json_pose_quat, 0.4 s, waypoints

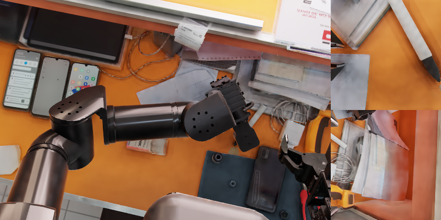R 355 -224 184, 79 13 -60, 15 -99 -1, 107. L 450 -21 20, 33 9 -94, -62 77 -15, 23. Camera 151 53 1072, 20 5 -98, 24 -97 0
{"right": {"position": [0.355, -0.224, 0.184], "rotation": [0.039, -0.892, -0.066, -0.445], "gripper": 0.107}, "left": {"position": [0.450, -0.021, 0.020], "rotation": [0.173, -0.337, 0.925, -0.016], "gripper": 0.023}}

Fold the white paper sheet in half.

{"left": {"position": [0.451, -0.022, 0.020], "rotation": [0.170, -0.336, 0.926, -0.015], "gripper": 0.022}}
